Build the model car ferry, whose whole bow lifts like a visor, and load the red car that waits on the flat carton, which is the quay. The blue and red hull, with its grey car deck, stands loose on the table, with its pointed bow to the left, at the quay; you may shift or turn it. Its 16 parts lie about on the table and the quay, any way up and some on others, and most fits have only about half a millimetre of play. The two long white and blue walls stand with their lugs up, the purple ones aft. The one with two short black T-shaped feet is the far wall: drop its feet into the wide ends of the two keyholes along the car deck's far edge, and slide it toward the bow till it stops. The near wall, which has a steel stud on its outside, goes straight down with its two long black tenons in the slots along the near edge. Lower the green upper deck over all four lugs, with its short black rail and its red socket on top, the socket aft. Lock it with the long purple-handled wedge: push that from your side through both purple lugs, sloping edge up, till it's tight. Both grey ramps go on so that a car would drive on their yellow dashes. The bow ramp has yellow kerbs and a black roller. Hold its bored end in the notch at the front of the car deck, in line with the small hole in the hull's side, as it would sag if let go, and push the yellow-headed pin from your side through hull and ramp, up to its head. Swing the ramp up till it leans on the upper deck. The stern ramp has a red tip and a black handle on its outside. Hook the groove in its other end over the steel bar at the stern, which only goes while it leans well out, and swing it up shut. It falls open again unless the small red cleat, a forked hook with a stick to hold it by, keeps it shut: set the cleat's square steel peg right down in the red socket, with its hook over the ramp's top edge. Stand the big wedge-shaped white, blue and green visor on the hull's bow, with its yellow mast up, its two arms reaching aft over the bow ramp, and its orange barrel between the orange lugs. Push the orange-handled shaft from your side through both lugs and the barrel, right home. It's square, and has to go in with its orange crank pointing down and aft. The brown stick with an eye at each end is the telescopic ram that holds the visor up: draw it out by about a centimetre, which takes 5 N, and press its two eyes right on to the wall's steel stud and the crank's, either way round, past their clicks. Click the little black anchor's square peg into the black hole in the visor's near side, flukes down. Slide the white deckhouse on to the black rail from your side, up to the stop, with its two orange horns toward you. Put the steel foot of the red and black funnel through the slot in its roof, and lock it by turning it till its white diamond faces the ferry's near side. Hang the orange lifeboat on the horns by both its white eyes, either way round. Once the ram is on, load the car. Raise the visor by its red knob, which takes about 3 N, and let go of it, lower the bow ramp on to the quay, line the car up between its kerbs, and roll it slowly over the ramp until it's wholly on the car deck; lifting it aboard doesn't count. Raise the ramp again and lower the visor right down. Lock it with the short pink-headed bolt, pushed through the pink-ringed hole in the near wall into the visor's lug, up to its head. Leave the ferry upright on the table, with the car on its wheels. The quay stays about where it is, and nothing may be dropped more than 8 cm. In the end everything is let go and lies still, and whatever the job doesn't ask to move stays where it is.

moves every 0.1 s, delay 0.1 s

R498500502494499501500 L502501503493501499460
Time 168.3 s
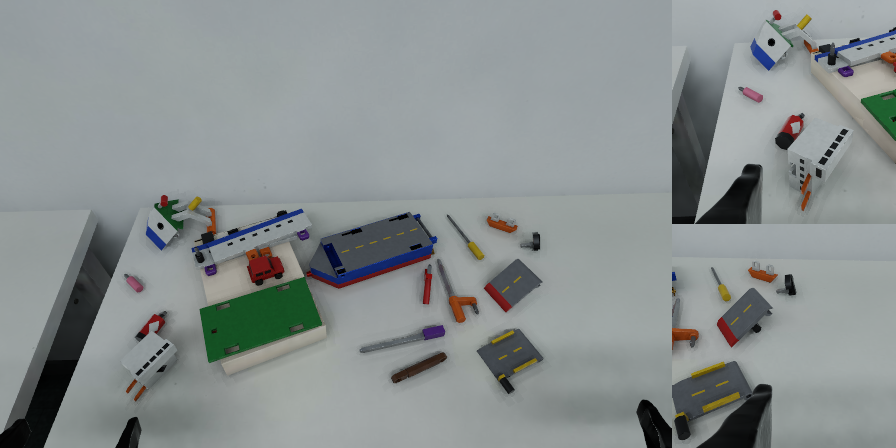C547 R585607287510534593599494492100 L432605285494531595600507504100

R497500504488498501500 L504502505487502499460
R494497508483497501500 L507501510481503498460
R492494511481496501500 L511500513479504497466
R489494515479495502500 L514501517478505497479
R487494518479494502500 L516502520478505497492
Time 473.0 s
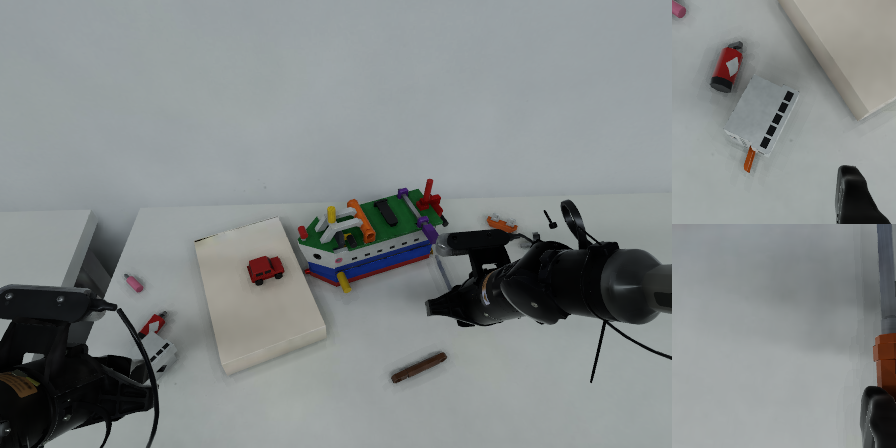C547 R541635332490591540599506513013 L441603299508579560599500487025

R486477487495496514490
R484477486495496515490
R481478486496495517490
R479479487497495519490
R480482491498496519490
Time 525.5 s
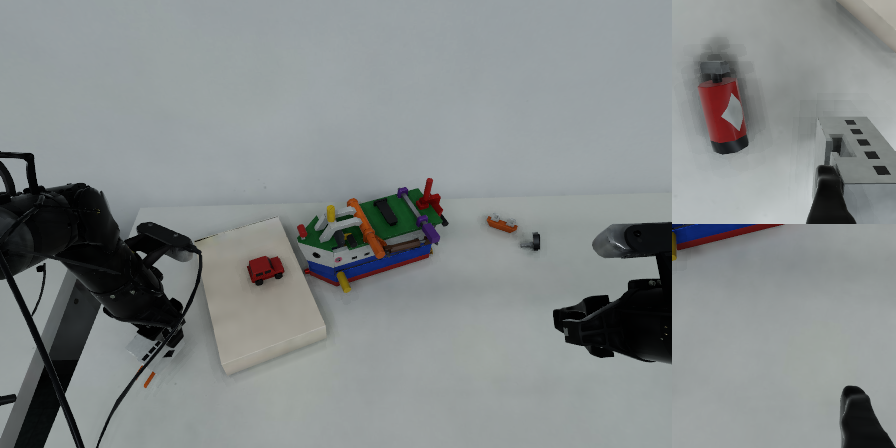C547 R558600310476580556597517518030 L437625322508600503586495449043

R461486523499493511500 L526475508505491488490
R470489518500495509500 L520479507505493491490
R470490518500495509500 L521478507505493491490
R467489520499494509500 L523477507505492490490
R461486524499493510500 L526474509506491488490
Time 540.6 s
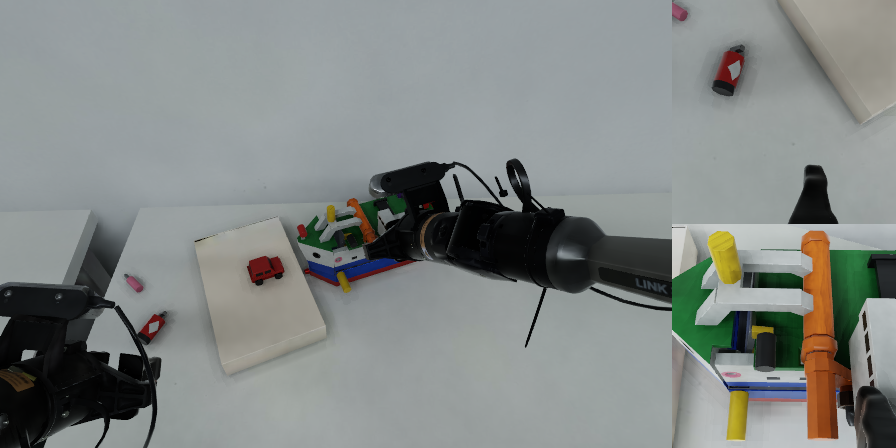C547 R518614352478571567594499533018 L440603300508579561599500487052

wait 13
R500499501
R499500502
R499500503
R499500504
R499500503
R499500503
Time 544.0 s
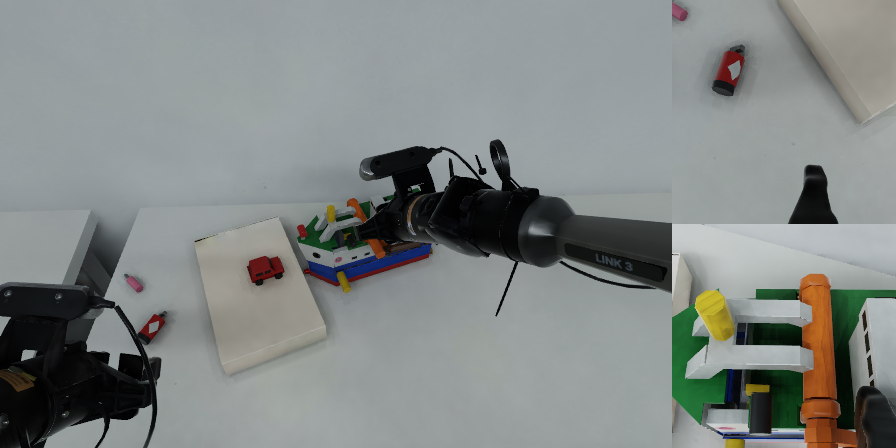C547 R515614361478571567595499532018 L440603300508579561599500487052

R497500509
R498500508
R498500508
R498500508
R498500507
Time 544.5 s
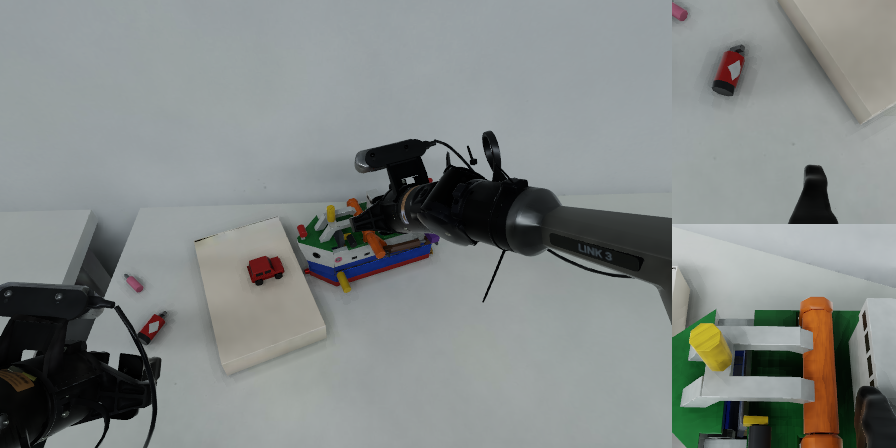C547 R514614365478571567595499533018 L440603300508579561599500487052

R499501504
R500501502
hold
hold
R500500501501500500516 L494509510496503501486
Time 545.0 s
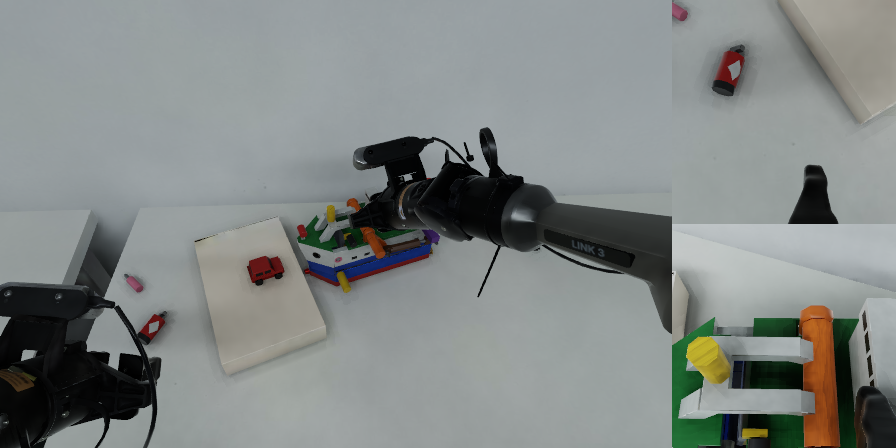C547 R513614365478572566595499532018 L440603300508579561599500487052

R500500501501500500516 L488518519493505502486
R500501501500500500512 L490516519494506502492
L490517523494507502500
L488520527493506502500
L485523531492508502500
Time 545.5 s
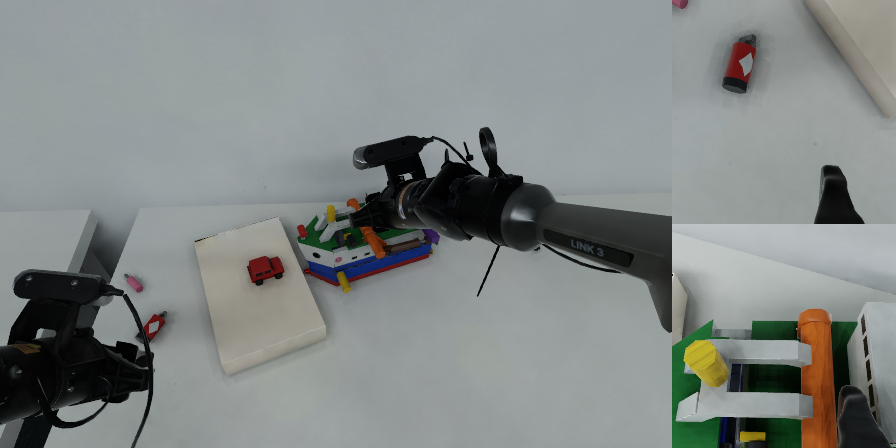C547 R513614366478571567595499532032 L436610306508585553598501482038

L490516523494506501500
R501495493 L490517523494506502500
R503490487 L488519526493506502500
R505486481 L485525530491507502500
R504487485 L489517522493506502500
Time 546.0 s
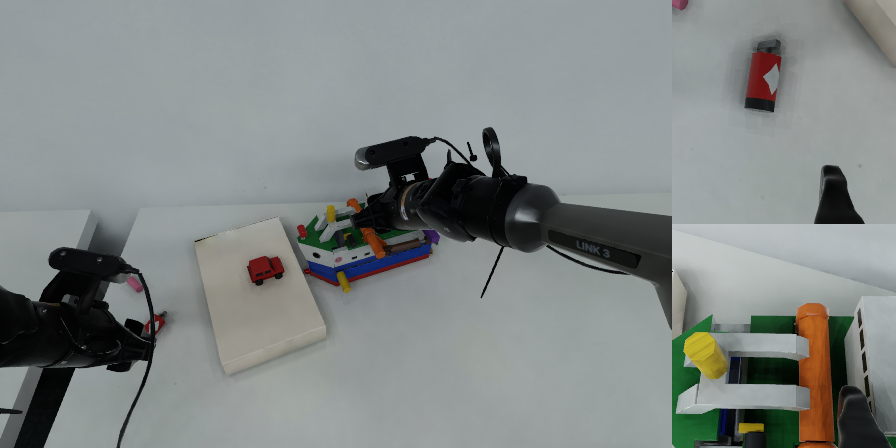C547 R514613364478571567595499532032 L430620316510591541597502474038

R509489482 L489518521493506501500
R514491477498501500500 L488521523491507502500
R519492474498502499500 L486525525489508502500
R524492472498503499500 L488522520490507502500
R529495469498504500500 L491518515492507501500
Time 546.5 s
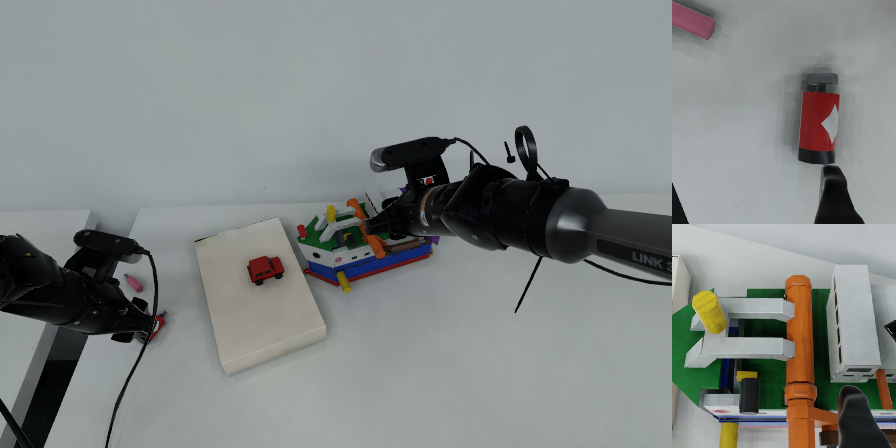C547 R520609356479572566595500531032 L423630328509595530594502467038

R533498466498504499500 L493515512493506501500
R526498476499503499500 L495511508494505501500
R525497477500503500500 L498506503496503500500
R527497474499503500500 L500503499497502499500
R532497469499504500500 L502501499
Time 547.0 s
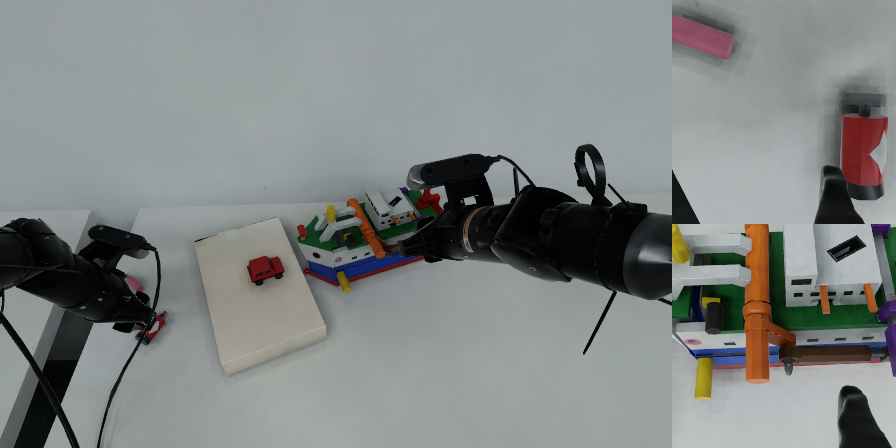C547 R530608346482574565596500527032 L421634332508596525593502462038

R525498477499503499500 L502501499
R525498476499504500500 L502500499
R528498474499504499500 L502500498
R533499469498504499500 L502500498
R526499476499503499500
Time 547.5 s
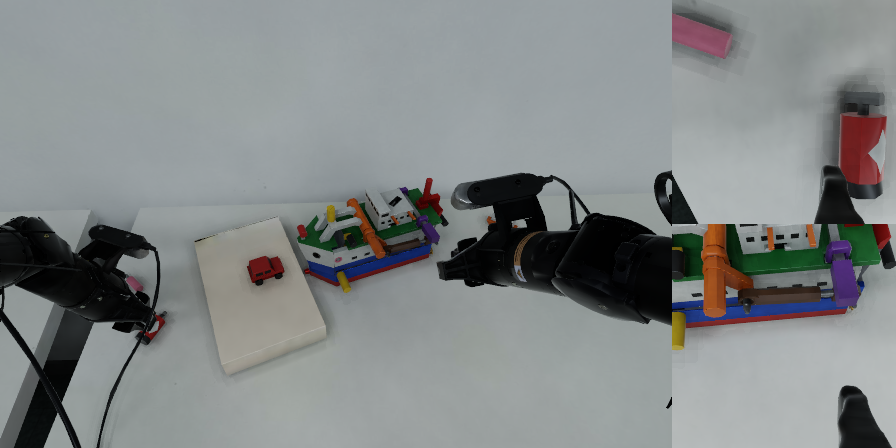C547 R542607334485575565598500522032 L421634331509597523592500462038

R527500475498503499500
R529501471498504499500
R534501467497504498500
R527502473497503498500
R527502473497503498500
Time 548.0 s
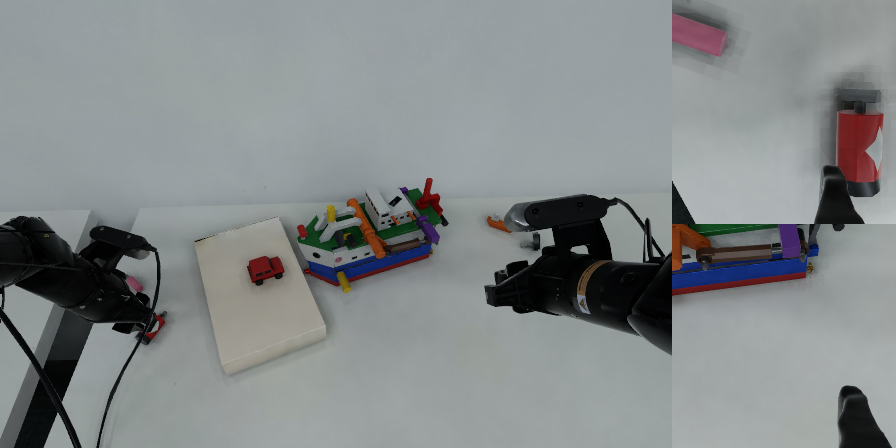C547 R551605325488575565598501518032 L421634331510597523592500461038

R529503470497503498500
R534503466496504498500
R526503473496503498500
R525503473496503499500
R525503473497503499500
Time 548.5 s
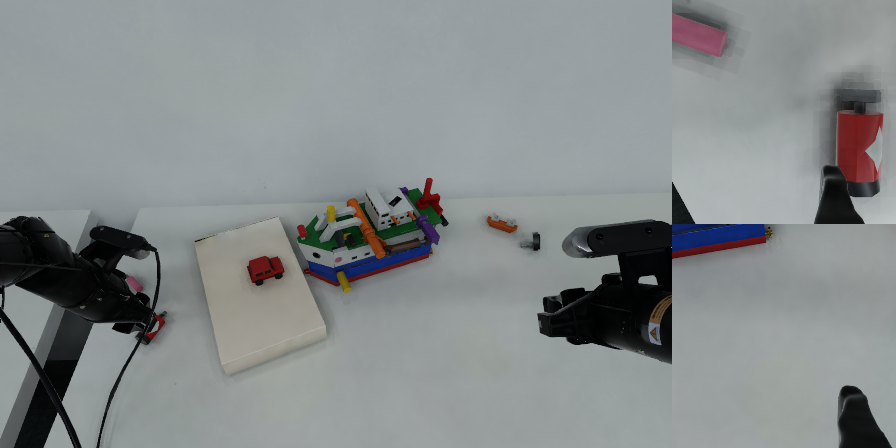C547 R563604315492577564599500513032 L421634331510597523592500461038

R525504472497502499500
R521504475497502499500
R516504480497501499500
R513504483497501499500
R511504485497501499500
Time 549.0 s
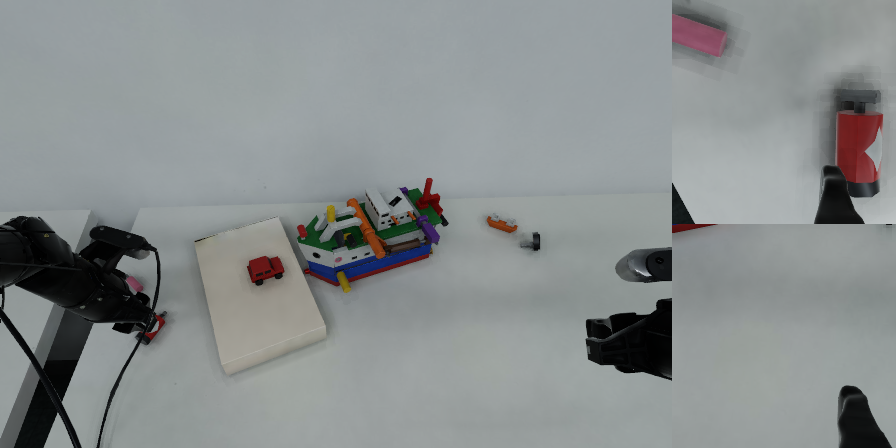C547 R571604307494577563600500509032 L421634331510597523592500461038

R509504486497501499500
R507504487
R507505487
R507505488
R506505488
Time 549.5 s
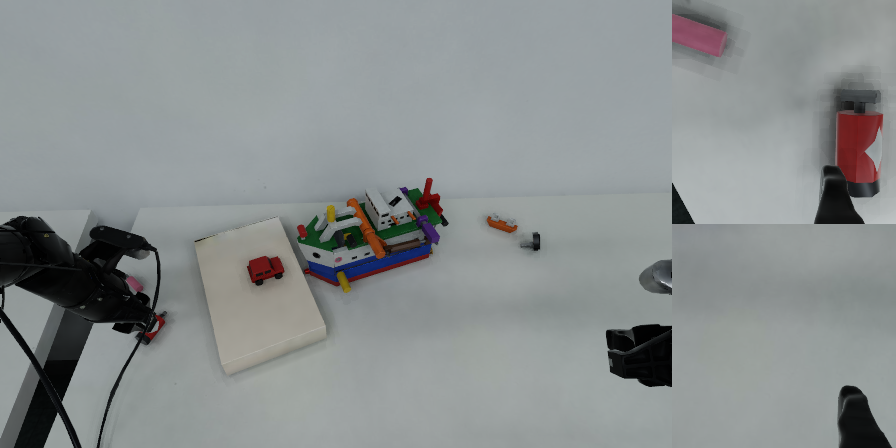C547 R575604304496578563600499508032 L421634331510597523592500461038

R504504490
R502504492
R501504494
R500505494
R500505494
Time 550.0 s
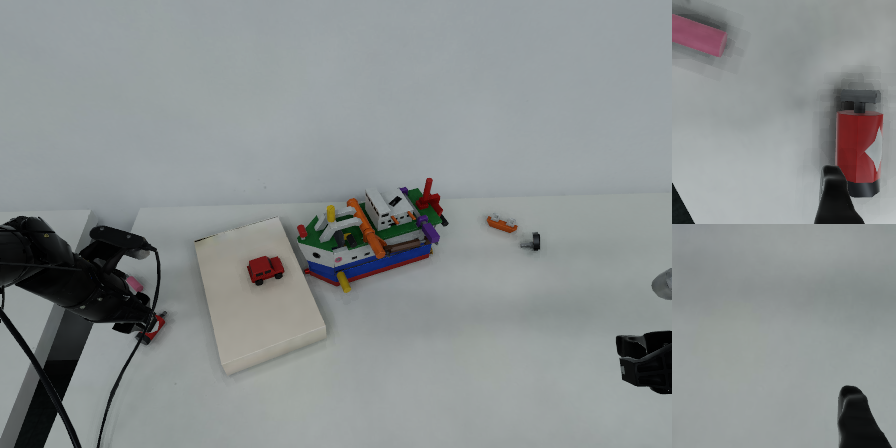C547 R576604303496578563600499508032 L421634331510597523592500461038

R499504495
R499503496
R500502498
hold
hold
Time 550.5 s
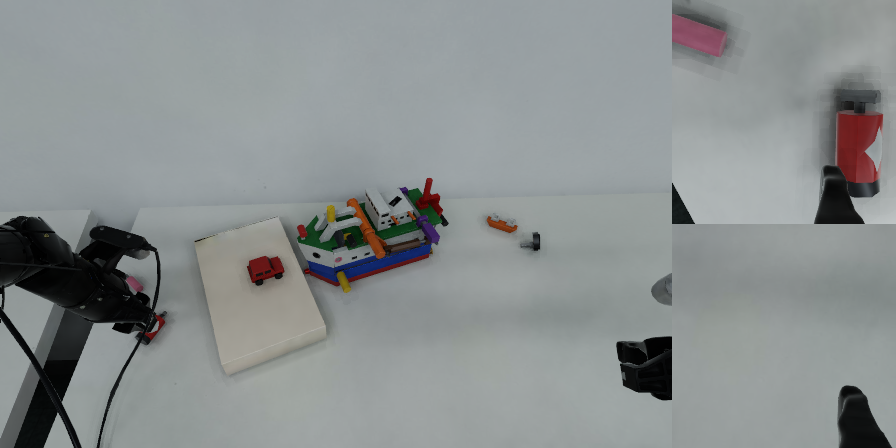C547 R576605301495579561600499508032 L421634331510597523592500461038

hold
hold
L502508503
L503514504
L504516504
L503515504501501501500
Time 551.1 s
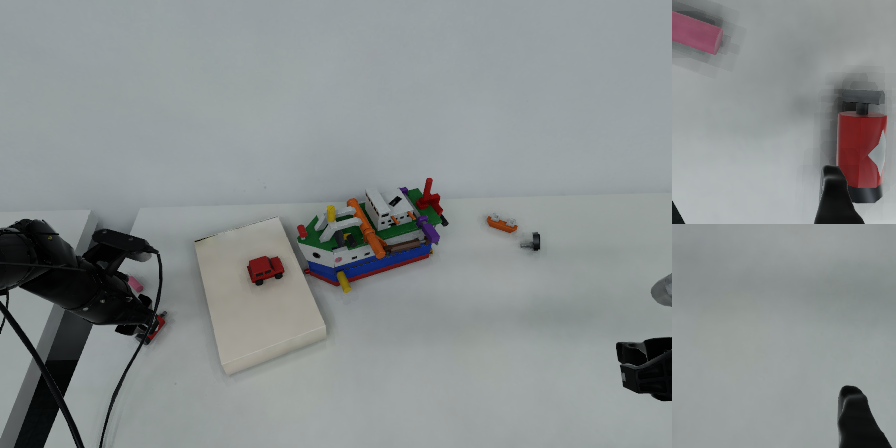C547 R576605301495579561600499508032 L421637332510597522593499462038

L504513504
L504513503
L503509501
L503509501
L503509501
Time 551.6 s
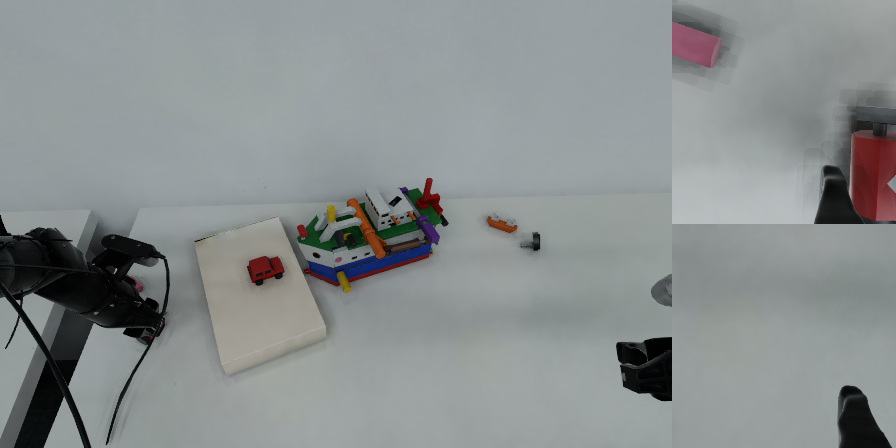C547 R576605301495579561600499508032 L422640333510597523592500462038

L503511501
L504511501
L503508500
L503505500
L503503499
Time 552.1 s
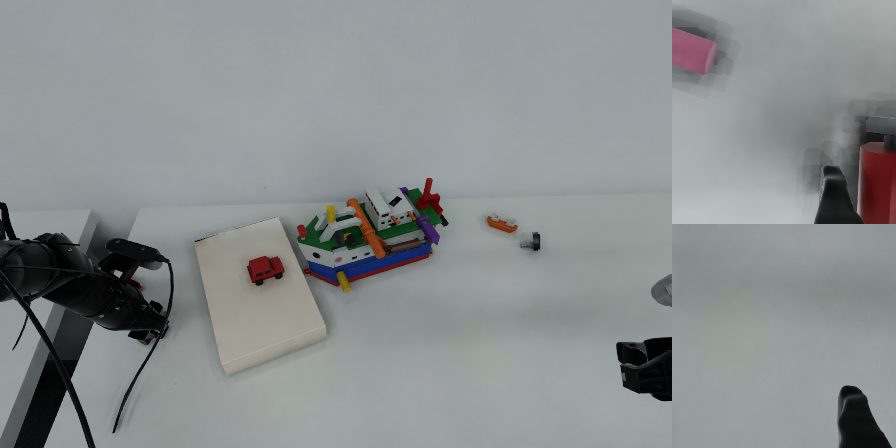C547 R576605301495579561600499508032 L422643334510597523592500462038

L503502499
L503502499
L503502499
L502502499
hold
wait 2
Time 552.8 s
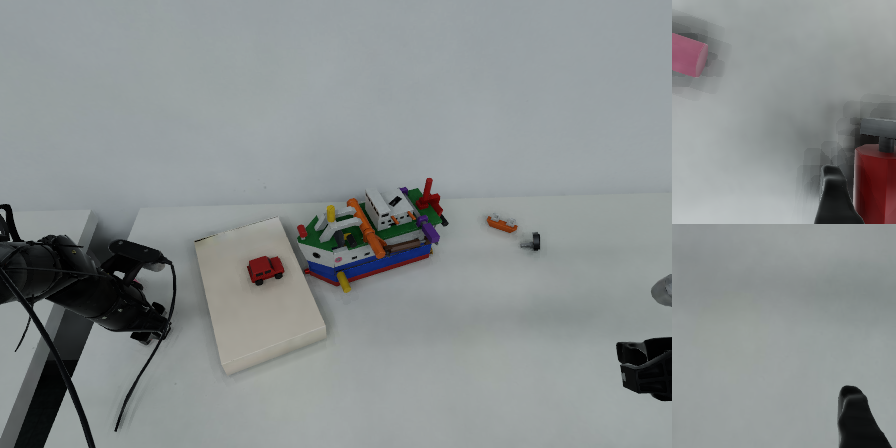C547 R576605301495579561600499508032 L423644333510597523592500461038

hold
L500500500500500500461
L500500500500500500461
L500500500500500500476
L500500500500500500479
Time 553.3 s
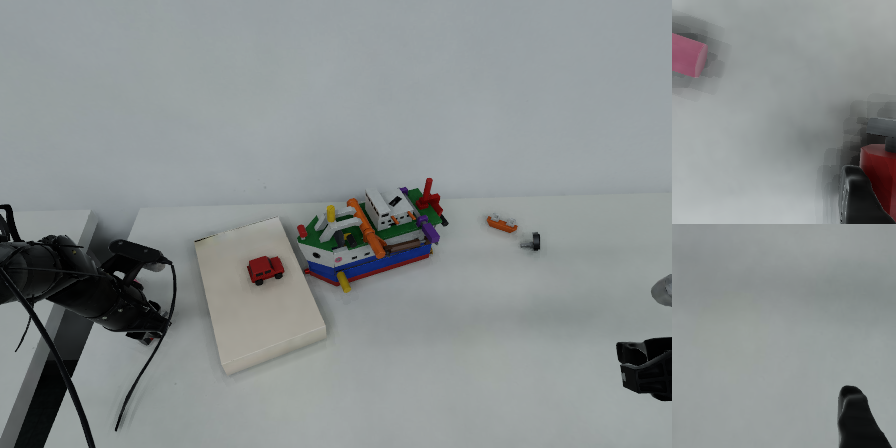C547 R576605301495579561600499508032 L423644333510597523592500461022

L500500500500500500479
L500500500500500500479
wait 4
L499488500
L498476501
L503463500
L506453500
L520464498
L532478495
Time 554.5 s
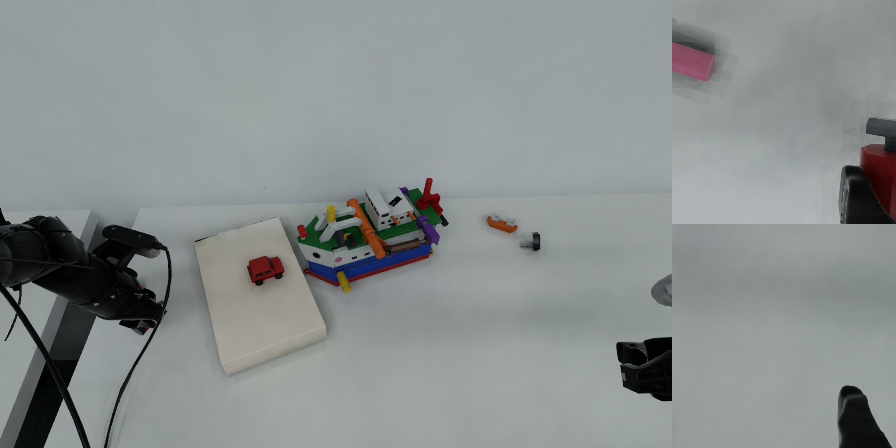C547 R576605301495579561600499508032 L425633333510597523592500461022

L540490493
L529494493
L528495495
L531494496502498501490
L538494496502498501490
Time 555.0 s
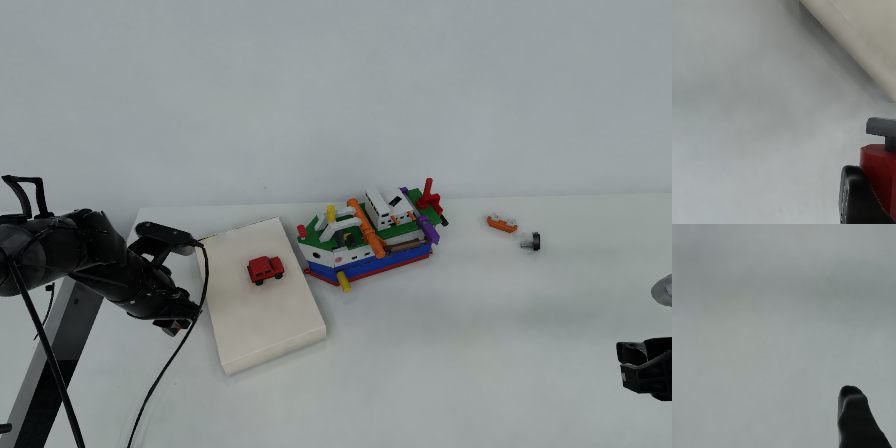C547 R576605301495579561600499508032 L440632330510597521592499460022

L528494497
L528494498
L531494497503498500490
L538494497503498500490
L528494498
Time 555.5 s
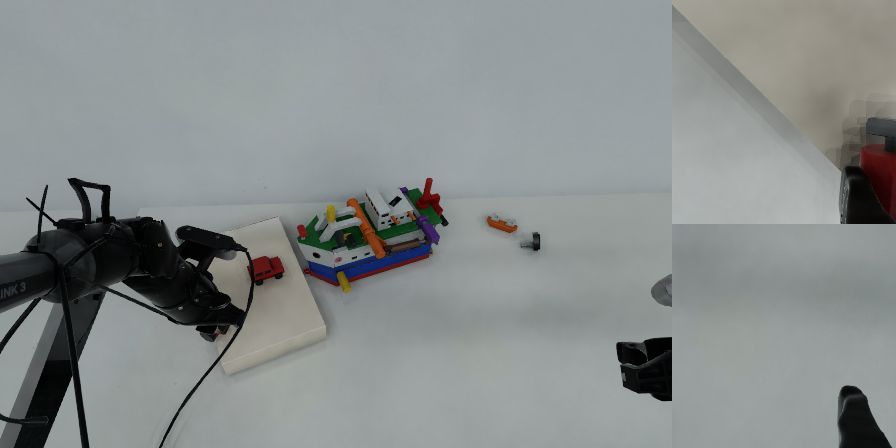C547 R576605301495579561600499508032 L453632328510597521592499461022

L529494498
L533494498
L540494498
L530494501
L529495501
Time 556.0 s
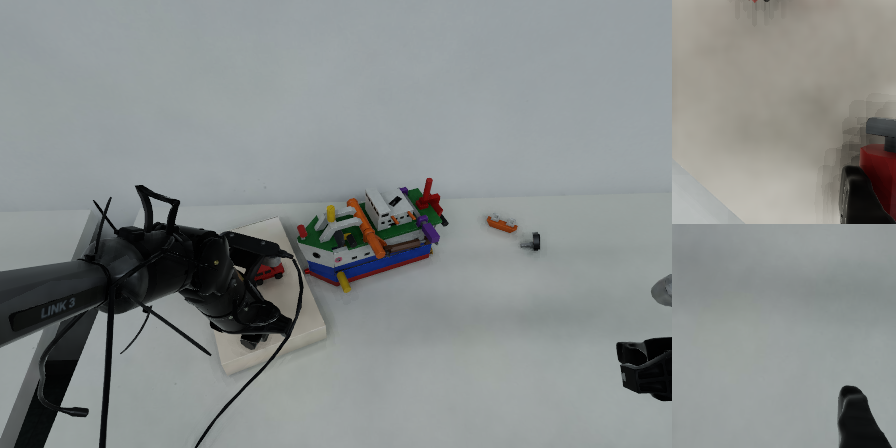C547 R576605301495579561600499508032 L469631325509597522592500461022

L533496499
L540496498
L530496498
L529497497
L532497497500498500490
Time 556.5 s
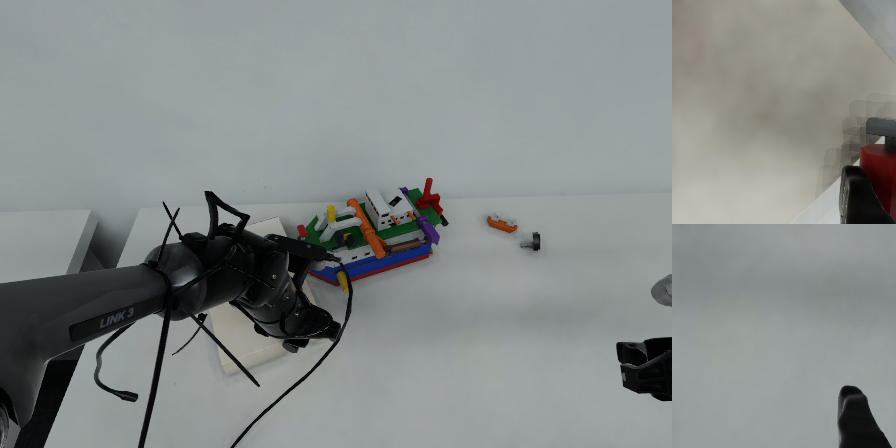C547 R576605301495579561600499508032 L482631323509597523592500462022

L539496496
L529496498
L529496498
L532496497
L539496496
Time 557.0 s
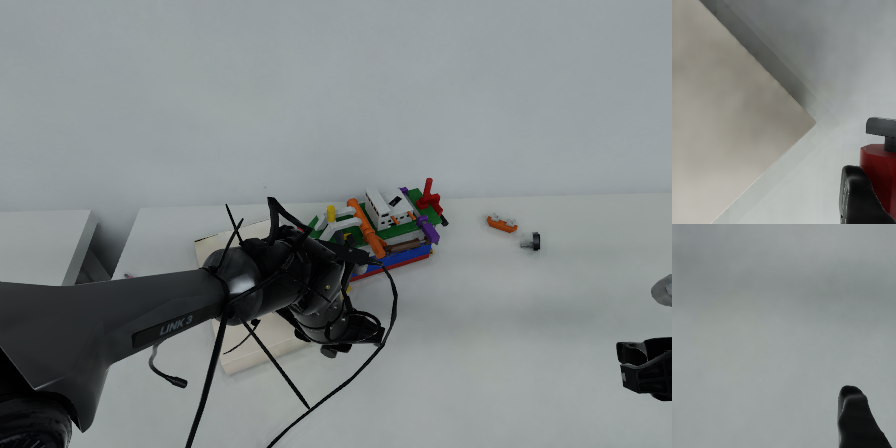C547 R576605301495579561600499508032 L497632321509597522593500463022

L529496497
L529496497
L532495497
L540495497
L529495498
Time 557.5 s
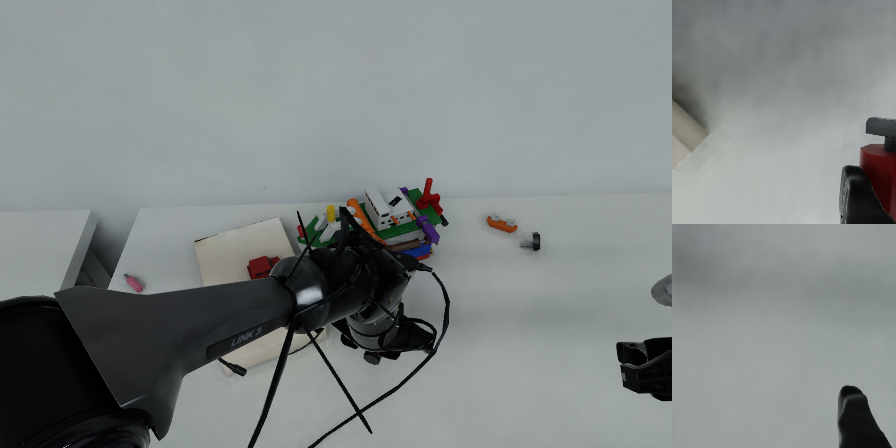C547 R576605301495579561600499508032 L512632318509597522593500462022

L529495498502498500490
L531495497
L539495496
L529495497
L528500498
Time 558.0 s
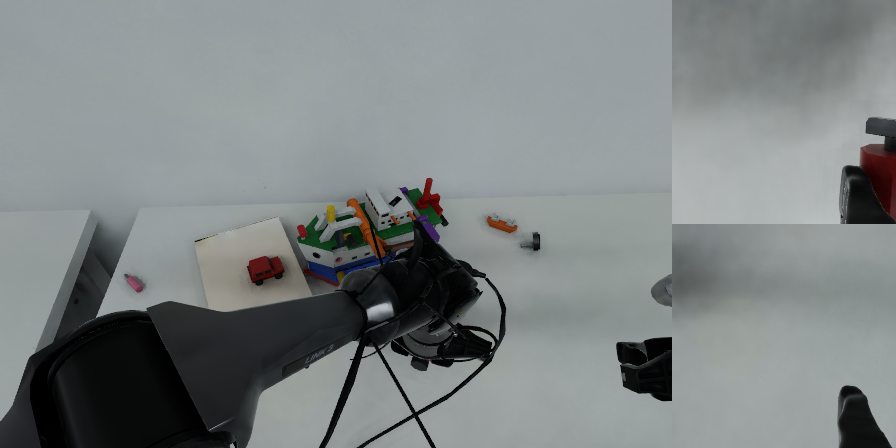C547 R576605301495579561600499508032 L527632316510597523593499463022

L527504499
L527505499
L516510500
L506512502
L500510504
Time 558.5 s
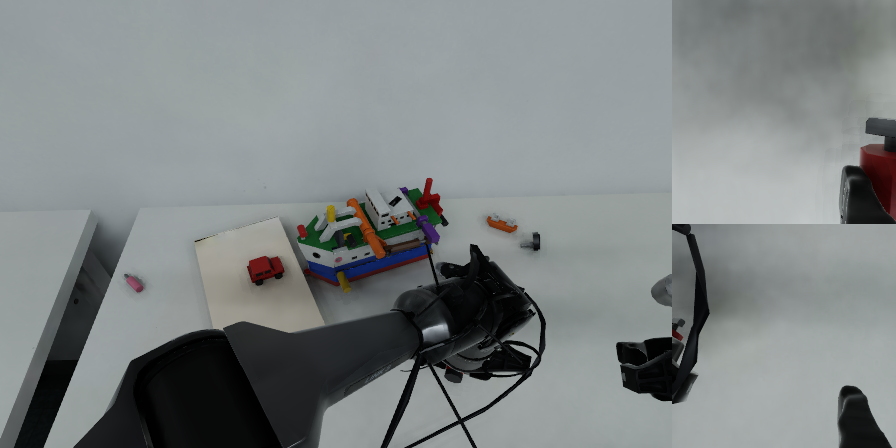C547 R576605301495579561600499508032 L535637314508597522593501463022

L500509506
L500508505
L500508505
L500504505
L500503505
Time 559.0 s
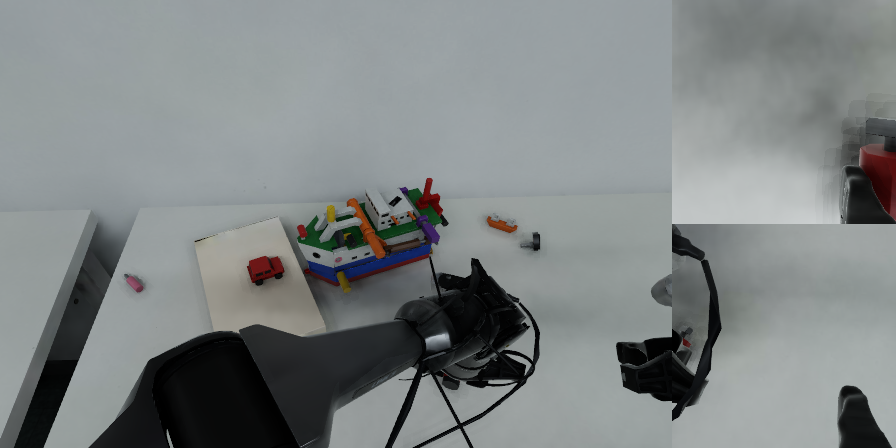C547 R576605301495579561600499508032 L535642314508597522593501463021

L500503505
L500505505
L500505505
L500502505
L499500504
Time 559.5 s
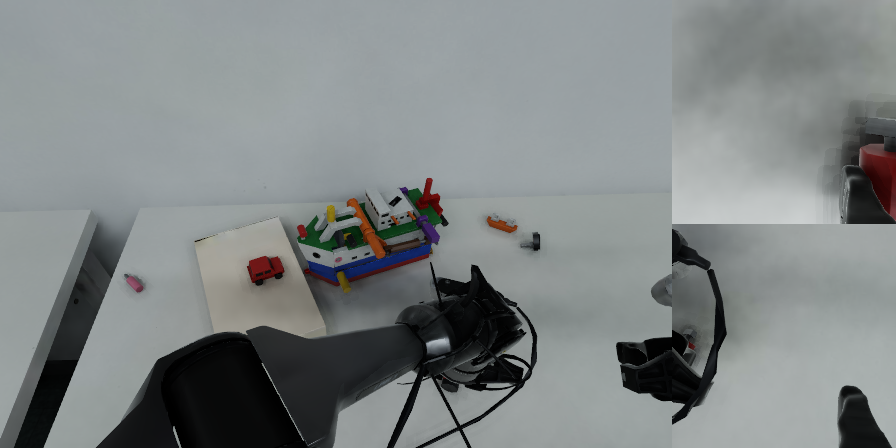C547 R576605301495579561600499508032 L535644314509597523593500463021

L499500504
L498500504
L498500504
L498500504
L498500503
L498501502
L499501502
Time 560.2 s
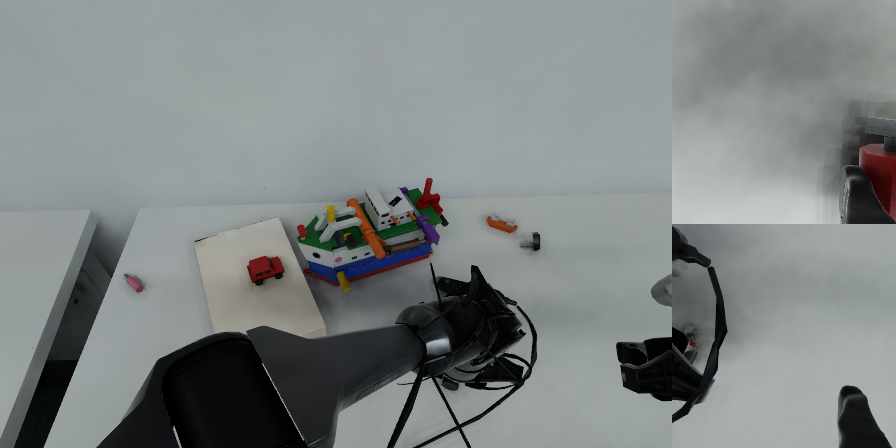C547 R576605301495579561600499508032 L535644315509597524593501464021

L499501501
hold
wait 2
R499500500499501500506 L499500500499500500514
R499500500499501500506 L499500500499500500513
L500500499499500500511
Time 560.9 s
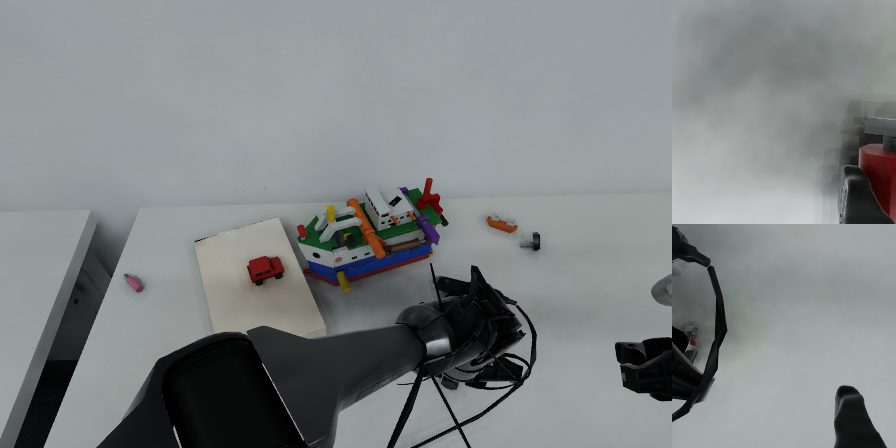C547 R576605301495579561600500507037 L535645315508597524593501464032

L501498499
L502497500
L501497500
L501497500
L501497500
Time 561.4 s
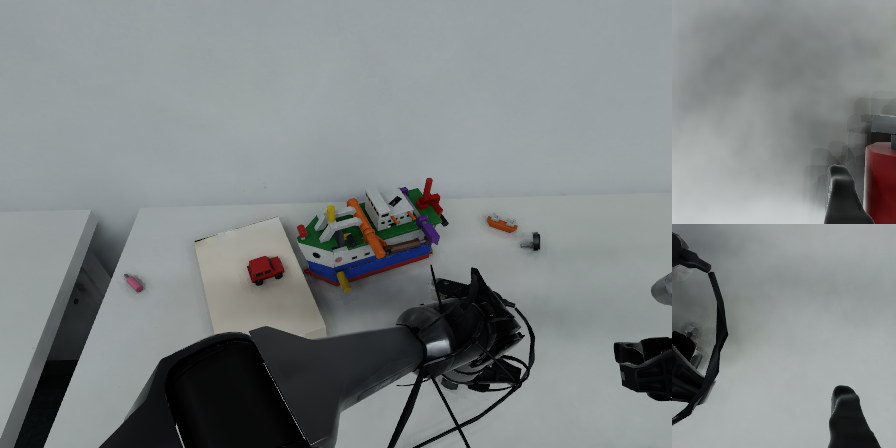C547 R576605301496579561600500507037 L534645315508597524593501464033

L500485498
L499474495501500499500
L499460494502500497500
L499453494503500496500
L499467495502500497500
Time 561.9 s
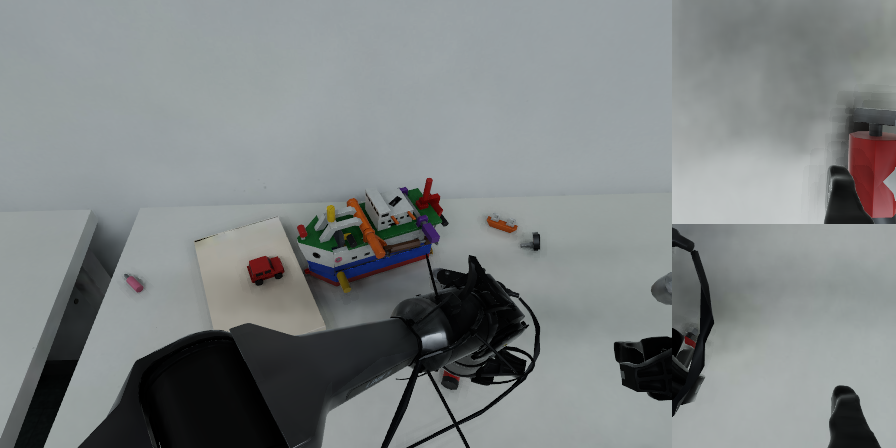C547 R576605301496579561600500507037 L534637315510596525593499464033

L498468496503500496500
L497466496504500495500
L496458497505500494500
R497502500500496497500 L487459497506499494500
R494505500499491493500 L476465495506498495500
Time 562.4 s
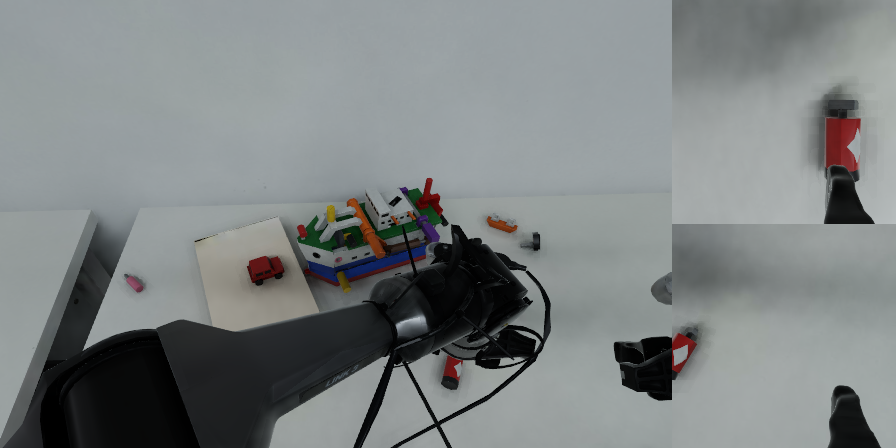C547 R575604301496579561600499508037 L532620314517594530593495465033

R492506500499489491500 L469471495506497496500
R492507501499488489500 L465480496506497497500
R493508501498489489500 L461487498506497497500
R493509501498489489500 L458492498506496498500
R495507501498492492500 L471494500505497499500
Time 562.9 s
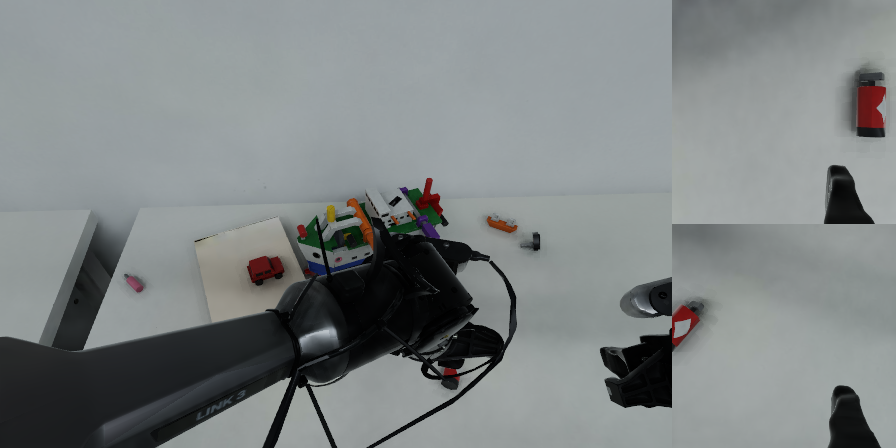C547 R572606302497580560596486524037 L517613310518592535594494468033

R495507501498492492500 L472494500505497499500
R494507500498491491500 L468494499505497499500
R493508501498489490500 L460494497506497499500
R496506501499493492500 L471494499505498499500
R495506501499492492500 L471494499505498499500
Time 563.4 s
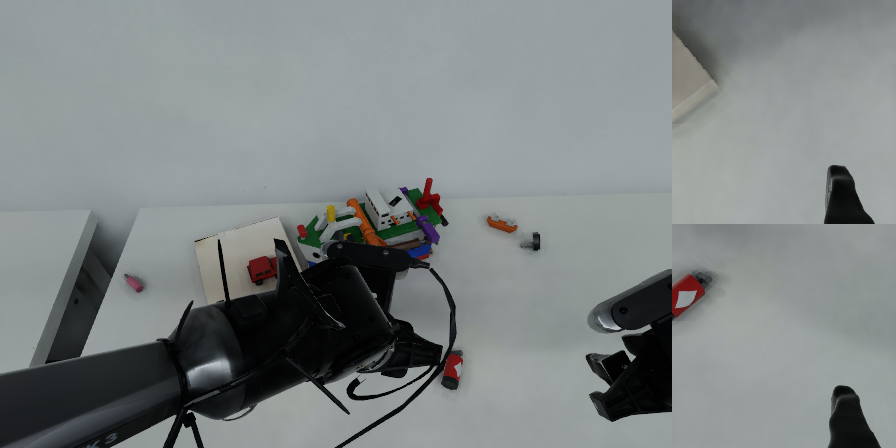C547 R569608302498581558590475537037 L503611308516590541596496471033

R494507501498491491500 L468494499505497499500
R493508500497489489500 L460494497505497499500
R496506500498493492500 L472495499504498499500
R496506500498493492500 L471494498505498499500
R495507500498492491500 L467494498505498500500
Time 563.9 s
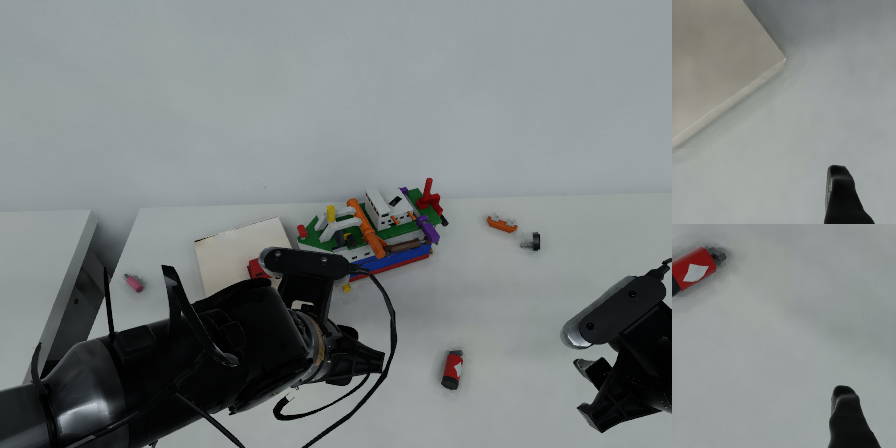C547 R567610302500582557582467547037 L491610306515588544597497475033

R493508500498489490500 L459494497506497500500
R496506500499492492500 L471495499504498500500
R496506501498492492500 L472496498505499500500
R495508500498491490500 L468495497505499500500
R494508500498489489500 L460495496505498500500
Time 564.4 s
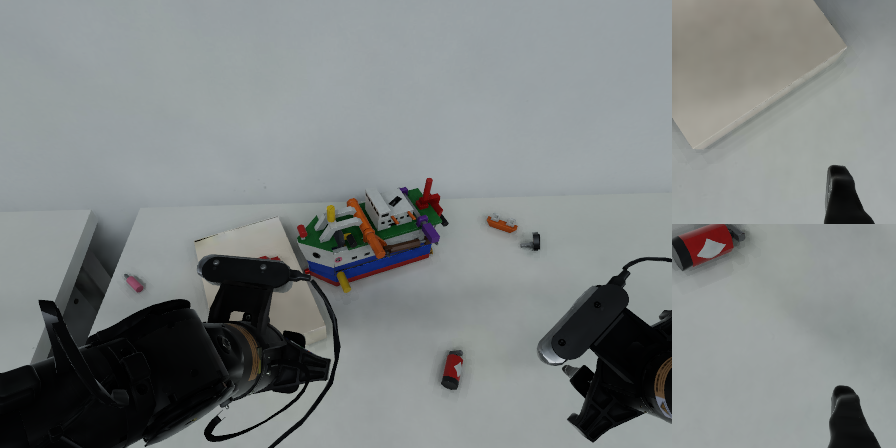C547 R564613303503583555570459558037 L476608304512586549598498480033

R496506500498492491500 L471495498504499501500
R496506500498492491500 L472496497504499500500
R495507500498491490500 L467496496504499500500
R494508500498489488500 L460496495505498500500
R497506501498492491500 L473496496504499500500
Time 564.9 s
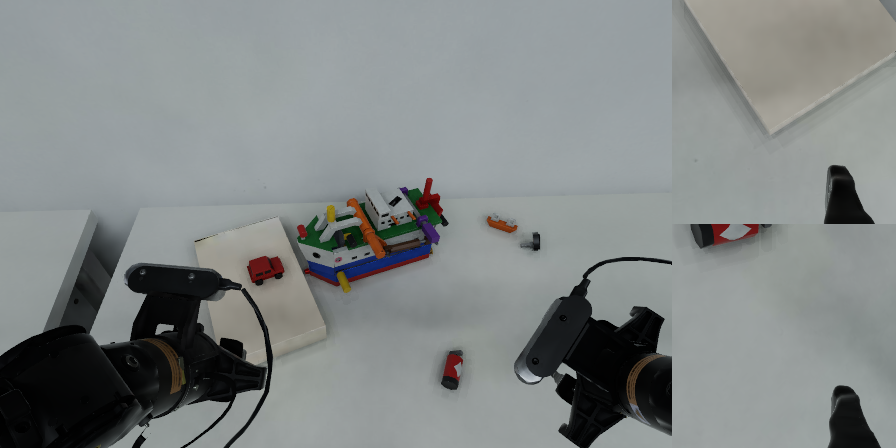C547 R561615303506584554556452567037 L460606303509583554599500483033

R497506501498491491500 L473496496504499500500
R495507500498489490500 L468496496504498499500
R494508500498488488500 L462496496504498500500
R492509501498486485500 L464496495504499500500
R491510501498484483500 L467495496504499500500
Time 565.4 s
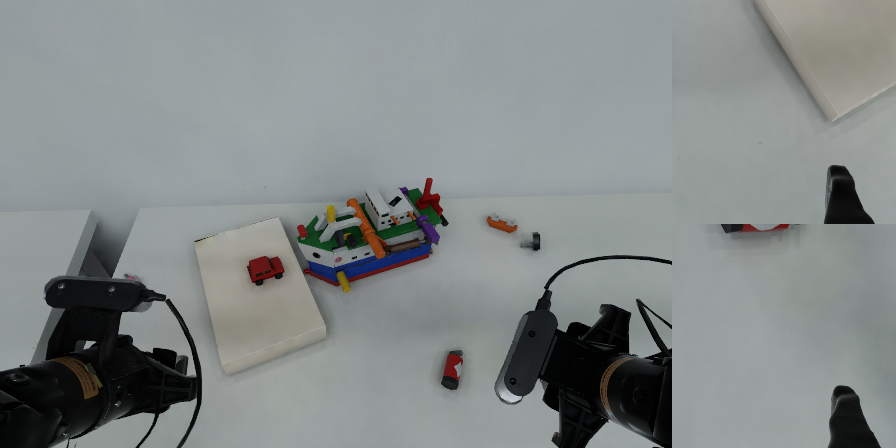C547 R558617304509584554540448575037 L446605300507582558599500488033

R491511501497482482500 L480496498504500500500
R491511501497481482500 L492498499
R490511501497481481500
R490510501497481481500
R490510501498481481500
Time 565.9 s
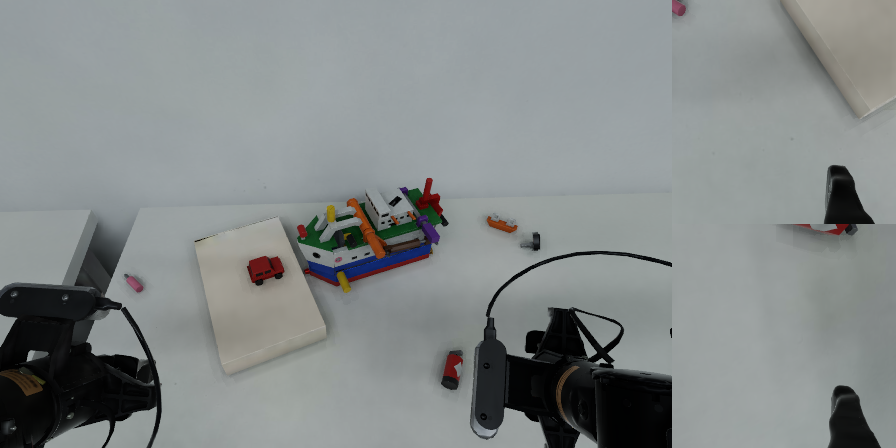C547 R553620304513583554510445583037 L441604300507580560599501487033

R491510501498481481500
R491511502498481481500
R491510502497482481500
R491510502497482481500
R490510501497481481500
